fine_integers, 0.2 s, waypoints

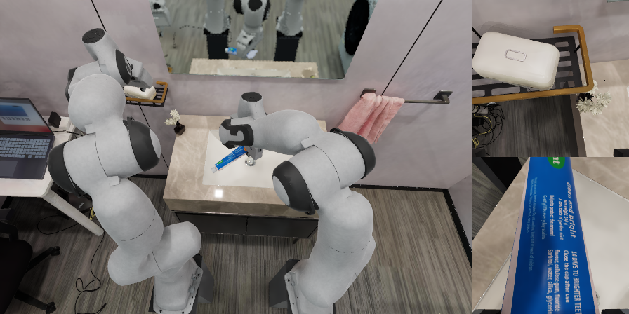R 477 20 185, -9 6 -99, 84 54 -5, 58. L 616 479 374, 24 -2 -97, -11 -99 -1, 78. Camera -148 15 1136, 52 4 -85, 6 -100 -1
47676,2007,18512,-14501,-26597,-111,5811,61590,47867,37421,31108,-1770,3844,7782

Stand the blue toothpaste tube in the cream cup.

48414,-4882,25087,-17877,-27951,2552,5190,63745,53283,38433,31195,-364,3732,7800
